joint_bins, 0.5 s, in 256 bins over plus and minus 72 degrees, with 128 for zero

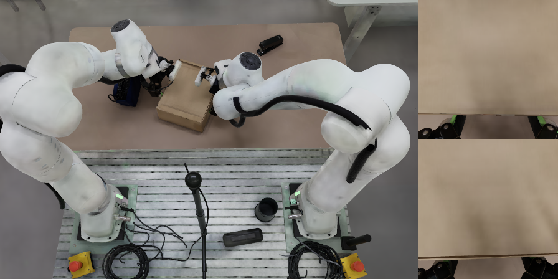R joints 51 -2 -4 -148 27 162 -45, 350 -33 34, 11 32 -94, 94 -34 -1, 87. L joints -45 0 21 -140 -29 138 111, 419 155 36, -11 -32 -94, -94 34 -1, 88. Camera -289 -28 1174, 39 1 -92, -1 -100 -2

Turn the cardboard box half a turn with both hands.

119 128 139 125 74 135 225 255 132 157 126 170 131 99 165 255
